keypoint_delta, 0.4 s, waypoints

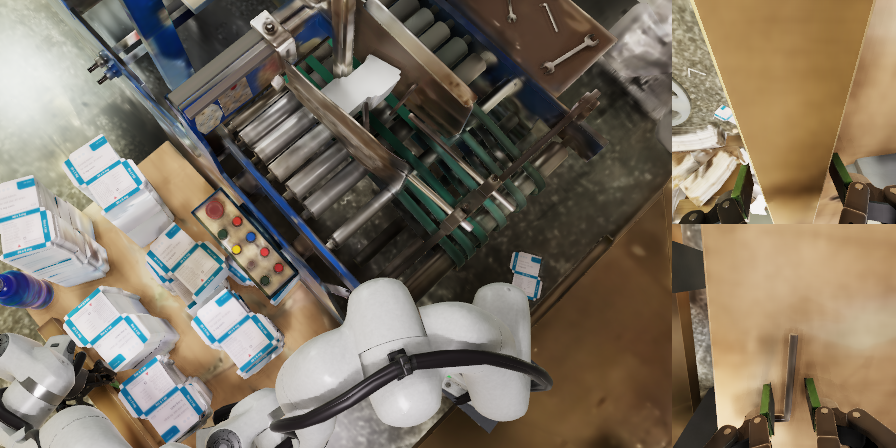R -205 1456 -124, 0 100 0, -81 0 59, 32. L -565 1450 -43, 30 91 -29, 70 -1 71, 73. Camera 1468, 0 97 26, 100 0 0

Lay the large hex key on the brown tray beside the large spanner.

R500500499473500519525499482 L500491499496500497502500504
